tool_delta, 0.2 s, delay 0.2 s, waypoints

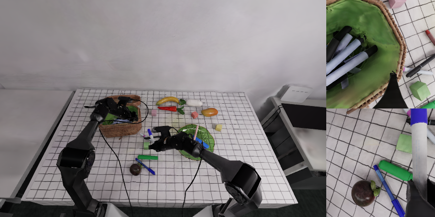R -13 752 346, -46 85 25, 86 36 35, 14. L -154 718 505, 40 87 29, 88 -28 -38, 53. Camera 894, 2 78 63, 100 -3 0

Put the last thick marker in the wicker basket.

R533494521515517511486 L480541494482503463501
